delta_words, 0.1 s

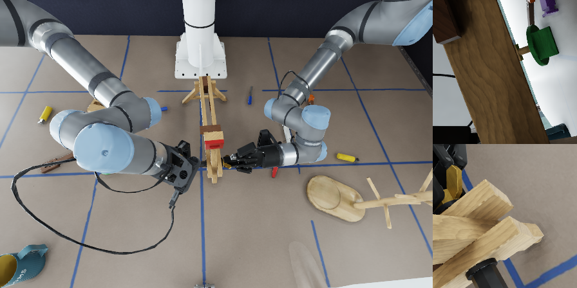R -62 548 178, 34 91 22, -41 36 -84, 0. L 63 554 191, -99 -1 -15, 5 93 -35, 21. Camera 703, 4 91 41, 100 -5 0

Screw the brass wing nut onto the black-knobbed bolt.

R right 0 open 1 L down 2 away 2 tipnear 12 tipright 1 close 21
